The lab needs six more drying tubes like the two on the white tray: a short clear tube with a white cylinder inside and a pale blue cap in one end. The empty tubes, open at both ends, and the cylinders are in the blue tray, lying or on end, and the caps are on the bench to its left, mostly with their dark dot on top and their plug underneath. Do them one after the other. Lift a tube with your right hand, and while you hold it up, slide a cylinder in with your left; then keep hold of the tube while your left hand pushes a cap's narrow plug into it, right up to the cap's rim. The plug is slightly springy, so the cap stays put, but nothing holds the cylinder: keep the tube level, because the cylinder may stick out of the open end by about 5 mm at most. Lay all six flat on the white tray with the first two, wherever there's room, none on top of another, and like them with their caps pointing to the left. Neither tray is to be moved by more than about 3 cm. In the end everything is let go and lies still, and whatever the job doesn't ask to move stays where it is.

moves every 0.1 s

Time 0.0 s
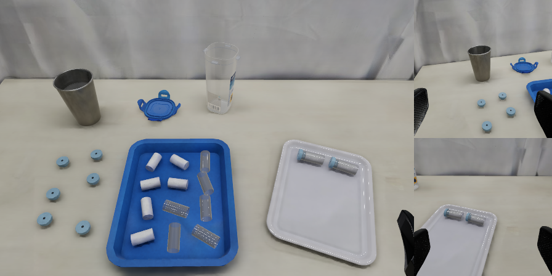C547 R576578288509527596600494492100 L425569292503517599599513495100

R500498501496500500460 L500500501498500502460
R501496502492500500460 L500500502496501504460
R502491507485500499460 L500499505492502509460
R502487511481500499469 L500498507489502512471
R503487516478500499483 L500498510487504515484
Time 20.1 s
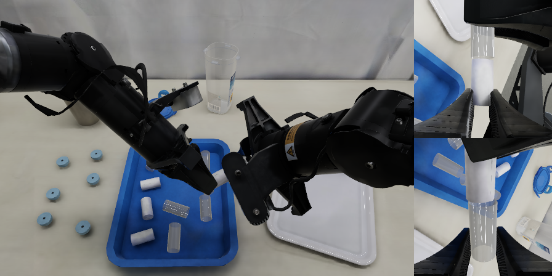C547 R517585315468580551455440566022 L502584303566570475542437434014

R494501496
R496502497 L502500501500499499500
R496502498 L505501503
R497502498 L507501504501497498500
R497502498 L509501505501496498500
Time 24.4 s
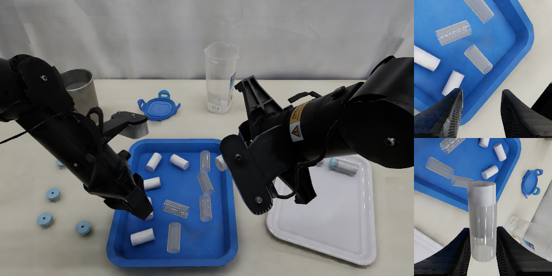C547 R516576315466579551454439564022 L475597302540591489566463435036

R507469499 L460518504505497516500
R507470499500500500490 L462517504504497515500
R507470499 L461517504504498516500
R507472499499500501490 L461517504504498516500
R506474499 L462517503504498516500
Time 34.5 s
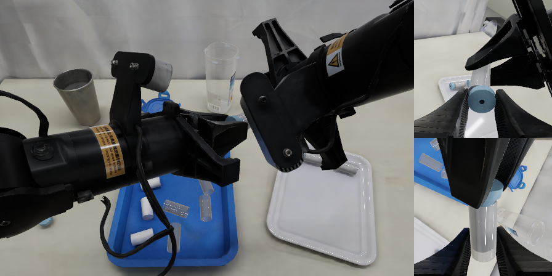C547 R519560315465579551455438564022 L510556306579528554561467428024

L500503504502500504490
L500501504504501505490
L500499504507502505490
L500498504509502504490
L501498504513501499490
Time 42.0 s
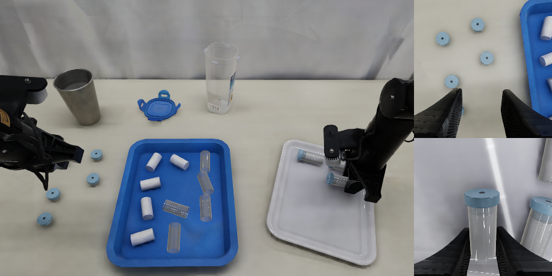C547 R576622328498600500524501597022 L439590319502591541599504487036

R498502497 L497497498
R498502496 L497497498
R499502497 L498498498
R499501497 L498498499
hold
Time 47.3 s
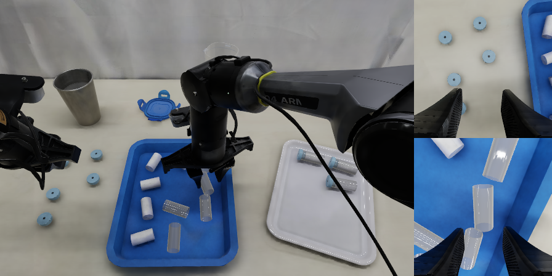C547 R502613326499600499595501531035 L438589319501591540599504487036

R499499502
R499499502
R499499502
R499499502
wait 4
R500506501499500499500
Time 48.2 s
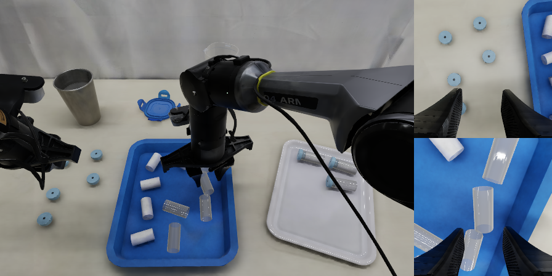C547 R502613327500600500595500531035 L438589319501591540599504487036

R500512502497499498500
R500516501497499498500
R501516500
R502514500
R501511501
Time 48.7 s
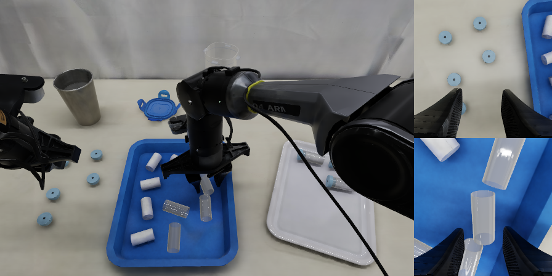C547 R502618327502600497595499531035 L438589319501591540599504487036

R501509501
R501510501
R502511500
R502512500
R502511500
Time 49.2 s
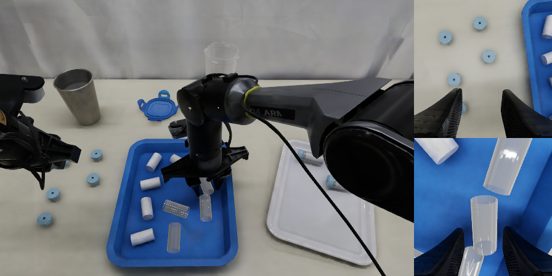C547 R502622327502600497595499531035 L438589319501591540599504487036

R502507500
R502504500
R502503500
R502503500
R502503500
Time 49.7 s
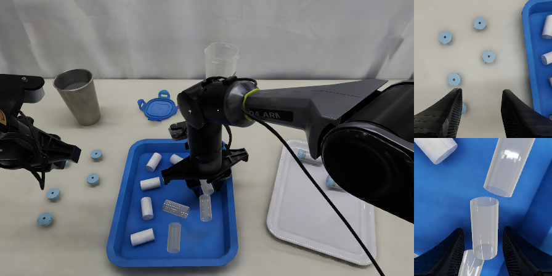C547 R502623327502600497595499531035 L438589319501591540599504487036

R501502500
hold
hold
hold
R501500500500500500464
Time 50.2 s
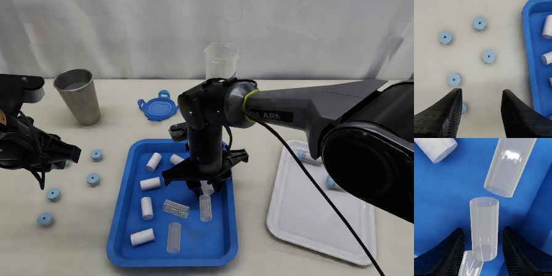C547 R502623327502600497595499532029 L438589319501591540599504487036

R500500500500500500464
R500500500500500500478
R500499501500500500478
R500499500500500500478
R500491500
R500483500
R500474501501495501490
R501466502503491502490
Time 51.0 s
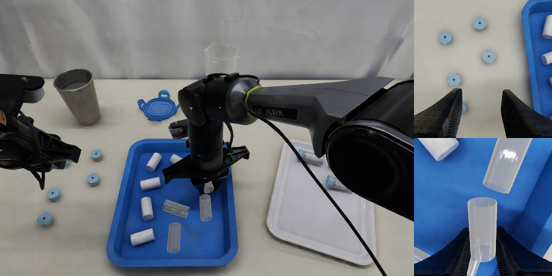C547 R502620327502600498594499535022 L438589319501591540599504487036

R502468502506484503490
R504472501507480503490
R506478500508477502490 L504503499499499500494
R506481501509476502490 L508505498499497500494
R506482501510476502490 L517511496497494499500
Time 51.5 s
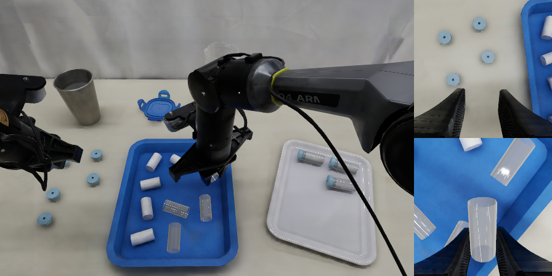C547 R504611326498600505582499557022 L439589319501591541599504488031

R505481501510476502490 L525518493496492499500
R505481501511477502490 L531524491495490499500
R505481500511477501490 L533526490495489500500
R506481500512477501490 L534527490496488501500
R506481500512476500490 L535526490498488501500
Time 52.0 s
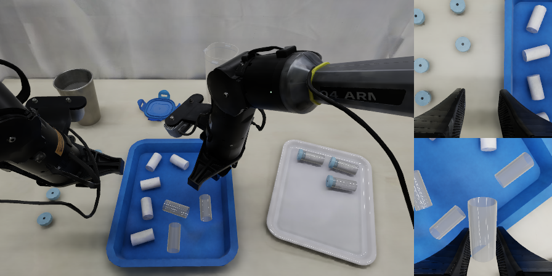C547 R507604325491598517556491582022 L452597315496593536600504501031

R506482499512476500490 L535526490500488501500
R506482499512477499490 L535526490501488501500
R506483498512477499490 L534526490502487500500
R506483497512477499490 L534526491503487500500
R506483497513477498490 L534526490504487499500
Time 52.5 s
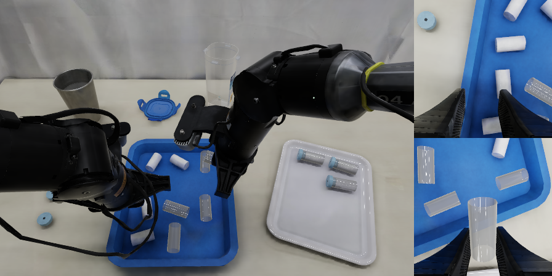C547 R510598324485595527526478594022 L468606312491592538599503517031

R506484497513478498490 L534525490505488498500
R504488498510485499490 L521518493504491499500
R504488498510485498490 L509511496502495500500
R505486497511483498490 L501506498
R506485495513480497490 L499505498
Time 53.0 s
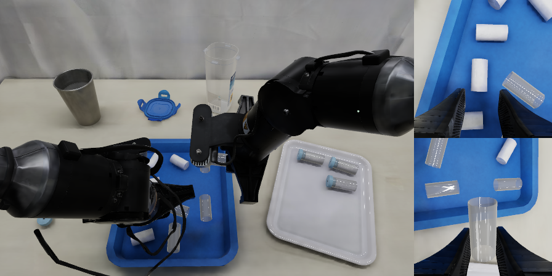C547 R513594321479591535501465594022 L475611310490590542597499526031

R506485494514479497490 L498505498
R506485494514479496490 L498505498
R506486494514479496490 L498504498
R504489497510486497490 L498502498
R503490497510488497490 L499501499
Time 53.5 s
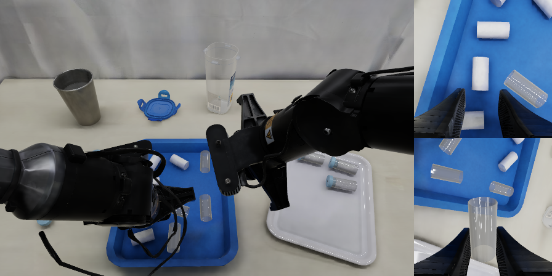C547 R516589319474587542474451583022 L475612310489590541597500526031

R503491497509489498490
R503491496510488498490
R502492497507491498490
R502492497507492498490
R502492497508491498490
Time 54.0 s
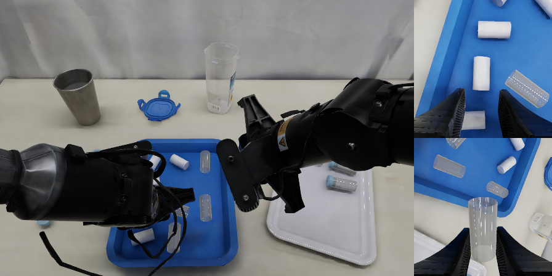C547 R517587317471583547461445574022 L475612310489590541597501526031

R503492496509489498490
R501493497507491499490
R500495499504495500490
R499496500
R499496500
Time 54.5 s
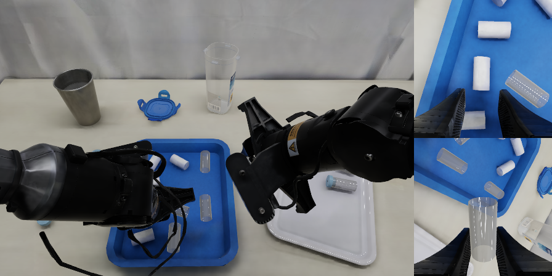C547 R518586316469581549452442565022 L475612310489590541597501526031

R499496500
R498496500
R499497500
R499498500
hold
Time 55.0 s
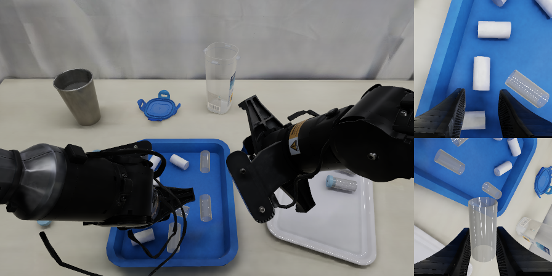C547 R518586316468581550453441565022 L475612310489590541597501526031

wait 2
L500506502
L499512503
L499516504
L500517504500501499500
L500516503
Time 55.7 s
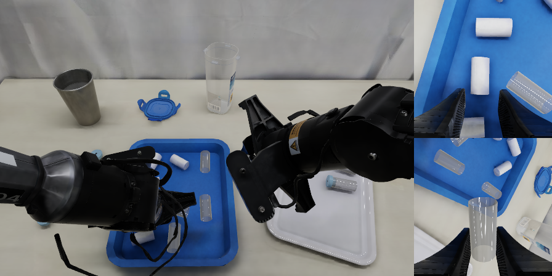C547 R518585316467580550453441566022 L475616311488590542597501525031

L498514502
L498510502
L498509501
L498510501
L498511501
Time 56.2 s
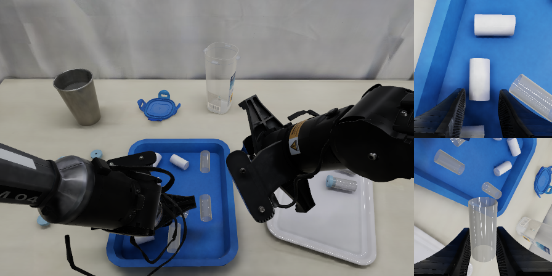C547 R518585316467580550453441566022 L475620312488590542597501525031

L498510501
L498507500
L498504499
L498503499
L498503499
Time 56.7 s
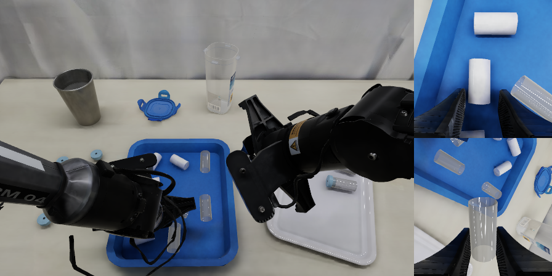C547 R518585316467580550453441566022 L475622312488590542597501525031

L498503499
L499502499
hold
hold
hold
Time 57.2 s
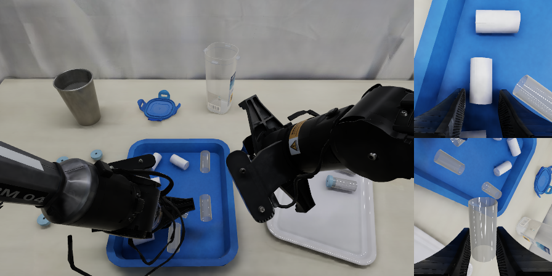C547 R518585316467580550453441566022 L474622312489590541597501525031

L500500500500500500480
L500500500500500500480
L500500500500500500491
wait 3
L500493499
L501485498
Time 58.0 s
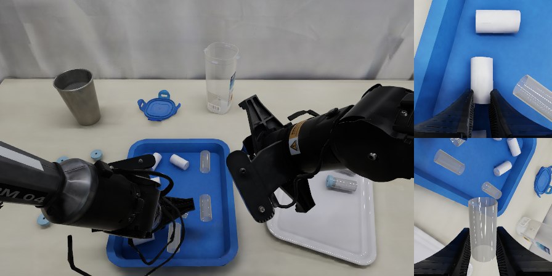C547 R518585316467580550453441566022 L474622312489590541597501524014

L496479494497501503500
L492474492494502505500
L488479490488505506500
L487485489484507506500
L490489487481510504500
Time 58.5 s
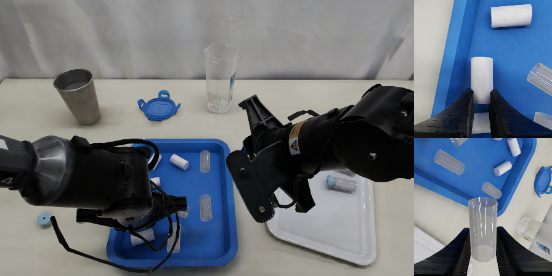C547 R518585316467580550453441566022 L470616308484594529598511518014

L494490484480511502500
L500489483480513498500
L505488483480513495500
L510487484481514492500
L513485485483515490500
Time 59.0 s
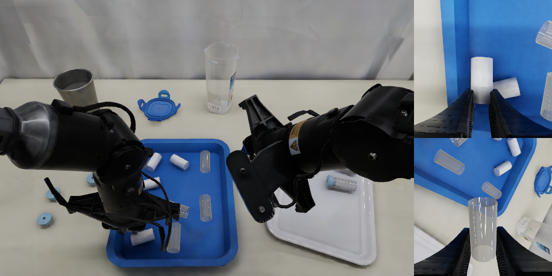C547 R518585316467580550453441566022 L469615302487599506599513500014

L517483486485515487500
L519482487486515485500
L522480489488516483500
L523478490489516482500
L525476492492516480500
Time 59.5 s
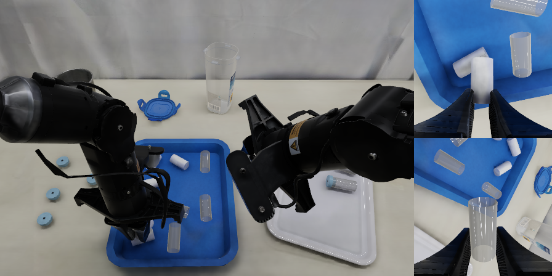C547 R518585316467580550453441566022 L475609296506599485597490477014

L526474494493515479500
L526473496495515478500
L526471497497515478500
L526470499499514477500
L527468500500514476500
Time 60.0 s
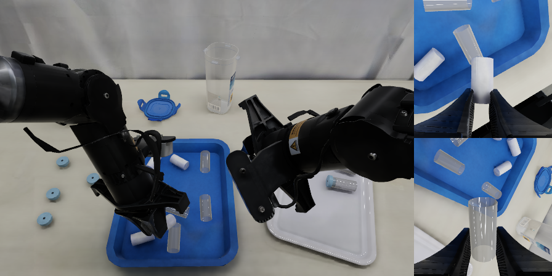C547 R518585316467580550453441566022 L483602295529592474585463461014

L527466502501514476500
L526465502503513476500
L525464504505513476500
L524464505506512475500
L527465509509510475500
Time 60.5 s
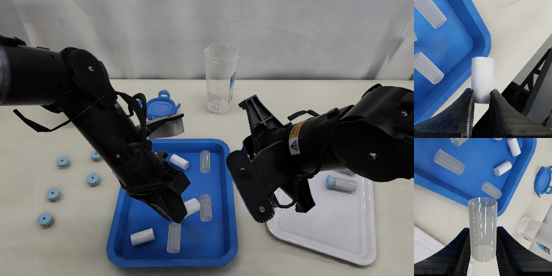C547 R518585316467580550453441566022 L492592297550581471563443448014

L530467512511508476500
L526473512510505481500
L520479511508502487500
L515485510506500491500
L513488509505500493500
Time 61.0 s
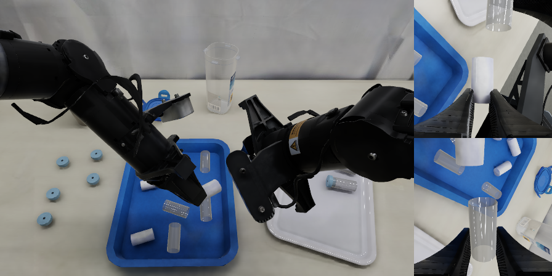C547 R518585316467580550453441566022 L498586300563574475550437440014

L512488508504500493500
L512489508504500494500
L511491507503500495500
L509493505503500496500
L507493504502500496500
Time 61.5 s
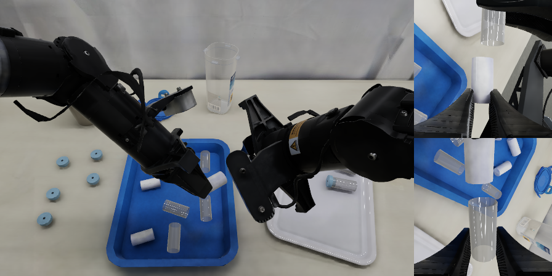C547 R518585316467580550453441566022 L500585302565572477548437439014

L506494503502500497500
L506494502502500497500
L505494502501500497500
L505494501
L503496501
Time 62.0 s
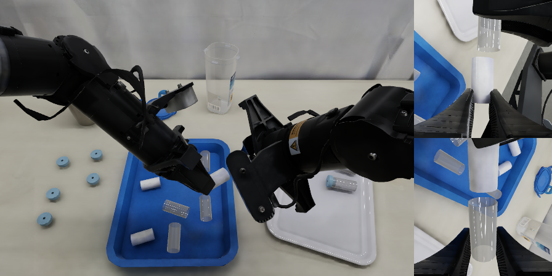C547 R518585316467580550453441566022 L501584303567571478547437438014

L502498500
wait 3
R499501501
R499501502
R498501502
R498501502
R497501501
R496501500
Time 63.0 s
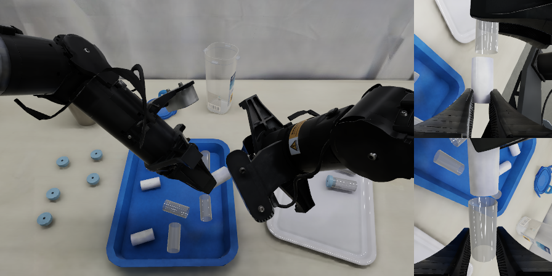C547 R518585316467580550454441566022 L502583303567571478546437438014

R495501499
R494501498
R493502498
R493502498
R495502499 L502500501501501500500
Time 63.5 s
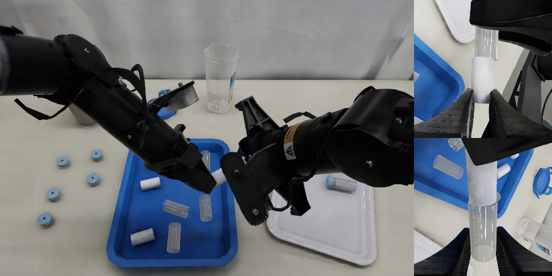C547 R516585315467580550455440566022 L502584303567571478546437438014

R496502499 L504500503501502499500
R496502499 L506500504502502498500
R496502499 L507500506502502498500
R495502499 L508500506502502498500
R496501500 L507501507
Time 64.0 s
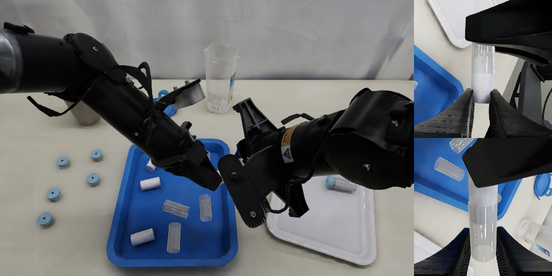C547 R516586314468580550454441566022 L504584304568569477543437436014

R498501501 L507501506
L507500505
L504500504
L502500502
hold
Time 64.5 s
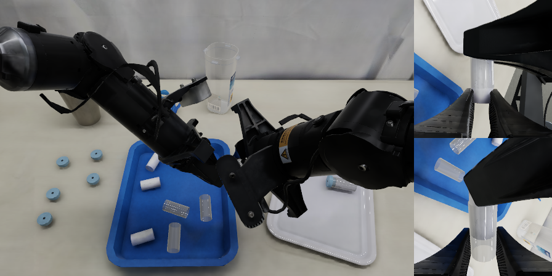C547 R515586315468581550454441566022 L506584306568569477542437435014

hold
hold
L500500500500499500522
L500500500500499500522
L500500501500499500512
hold
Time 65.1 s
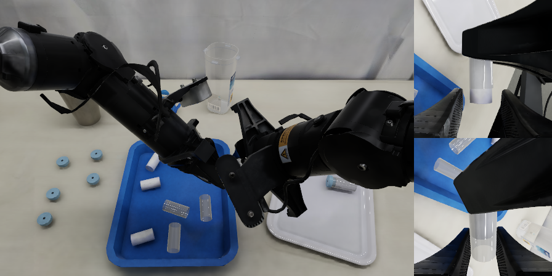C547 R515586315468580550454441566022 L506584306568569477542437435035

hold
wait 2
L493500497
L487500493
L475501489501500501500
L467500487502499501500
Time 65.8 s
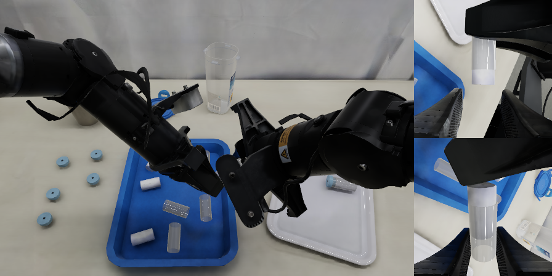C547 R515586315468580550454441566022 L502585303568570477544436437035

L462505497502497506500
L460511507502495511500
L468510510502496511500
R501495500 L468513514502495512500
R502490500 L466515518502494514500
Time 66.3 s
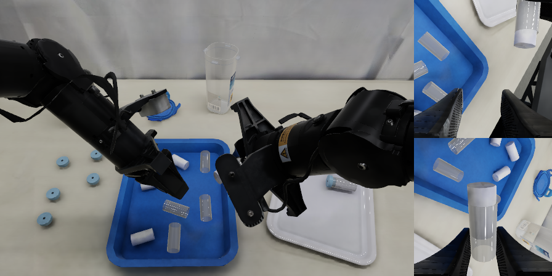C547 R515585315467580550454440566022 L489589305560577481555443439035

R502489500 L468514518502494513500
R504480498500501500490 L466515520502493515500
R506472497 L464516522502493516500
R507471497500501501490 L467516521502493515500
R507469496 L465518522502493515500
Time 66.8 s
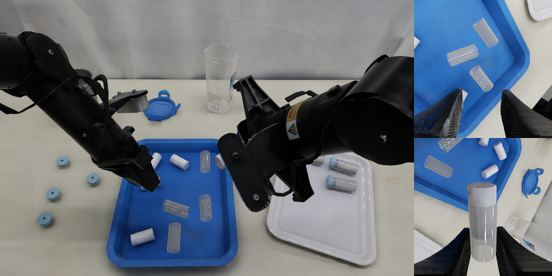C547 R515576316467579551453439564022 L477594312546588488570456444035

R508466496 L463519523502493516500
R508468496499501501490 L466517522502493514500
R508469496 L464517523502493515500
R508470495499500501490 L462518524502493516500
R508472495 L464517523502493515500
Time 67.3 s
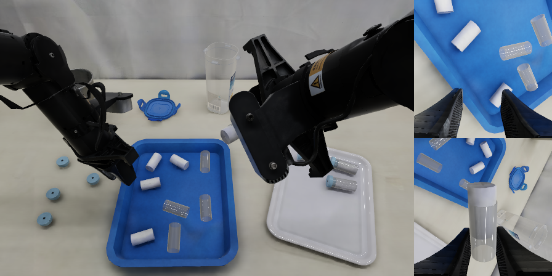C547 R517563316466578552454438563022 L464601320529595492582471451035

R506482495 L463517523502493515500
R505492496 L463517523502494515500
R504498496 L465516522502494514500
R503499497 L474511516502496511500
R503499497 L477509514502497509500
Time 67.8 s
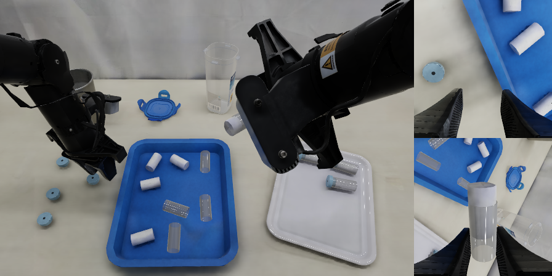C547 R518560315466578552453438563022 L453607326513599495589486458035

R503498497 L479508514502497508500
R502498497 L480508514502497508500
R501499498 L481507512502497507500
L484506510502498506500
L485505510502499505500
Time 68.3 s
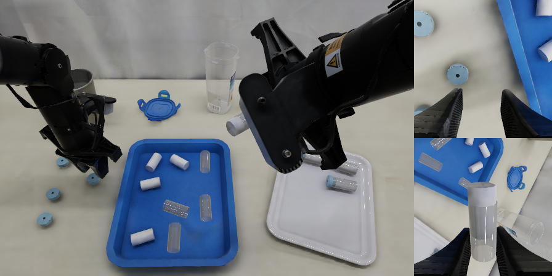C547 R518559315466579551454438564022 L447610329506600496592493461035

L486504510502499505500
L487504509502499505500
L487504509502499505500
L488503508502499504500
L491502507501499503500
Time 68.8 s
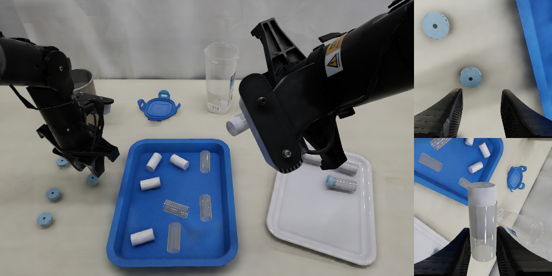C547 R518559315465579551454438564022 L444612331502600497593497462035

L493501505
L494501504
L494500504
L494500503
L495500503
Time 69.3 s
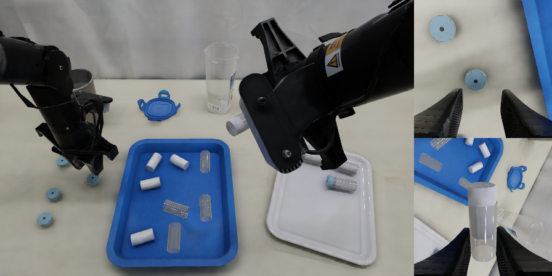C547 R518559315465579551454438564022 L443612332501600498593499463035

L497501501
hold
hold
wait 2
L499506500
L498512501
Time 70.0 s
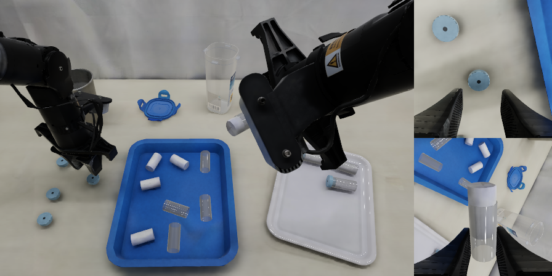C547 R518559315465579551454438564022 L443613333500600498593499463035

L498516501
L499518500
L499516499
L499514498
L500510499
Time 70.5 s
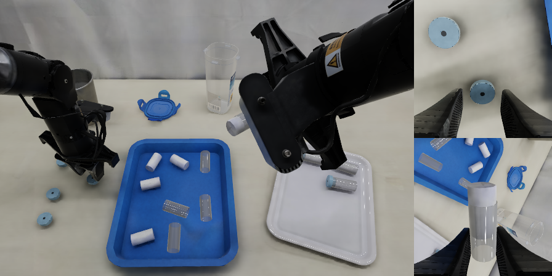C547 R518559315465579551454438564022 L442618333500600498593499464035

L500510498
L500510498
L500511498
L500510498
L500507498
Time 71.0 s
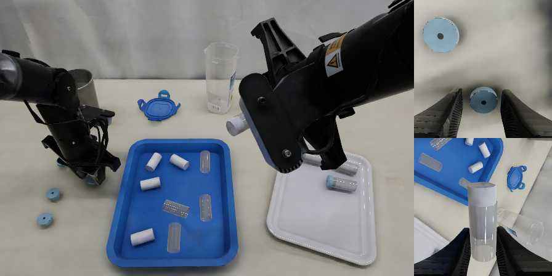C547 R518559315465579551454438564022 L442622333500600498593500464035

L500504498
L500502498
L501502497
L501502498
L501501499
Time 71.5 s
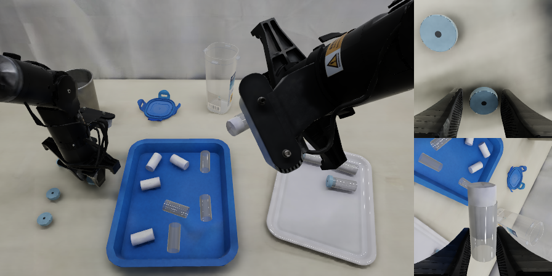C547 R518559315465579551454438564022 L442622333500600498593500463035

hold
hold
L501500499500500500464
L501500499500500500464
L500500500500499500476
